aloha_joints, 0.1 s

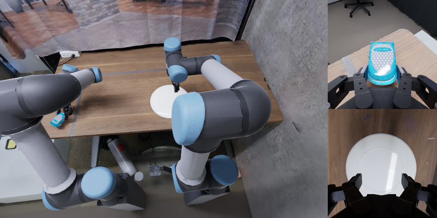R joints -177 -82 112 -120 -94 87, 495 -113 156, 1 -7 -100, -100 -10 -1, 72. L joints -173 -63 104 -96 -62 -147, 417 556 57, -55 41 -73, 58 81 2, 49. Camera -139 -5 957, 52 -3 -86, -9 -100 -2
[-3.015, -1.091, 1.807, -1.681, -1.074, -2.559, 0.58, -3.096, -1.436, 1.947, -2.089, -1.641, 1.514, 0.85]

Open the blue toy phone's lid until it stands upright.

[-3.118, -1.231, 1.853, -1.688, -1.323, -2.935, 0.10, -3.096, -1.436, 1.947, -2.089, -1.641, 1.514, 0.85]
